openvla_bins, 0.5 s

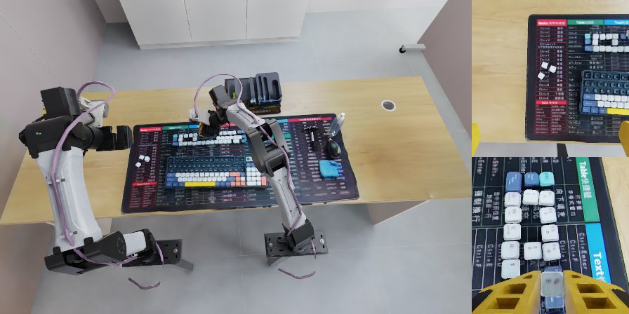R -142 -111 1057, -67 30 68, -1 -92 39, 16. L -361 -51 722, -4 -4 100, 100 -6 4, 94. Camera 936, -1 -45 -89

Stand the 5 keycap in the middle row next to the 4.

128 129 128 128 128 128 31 128 128 128 128 128 128 255
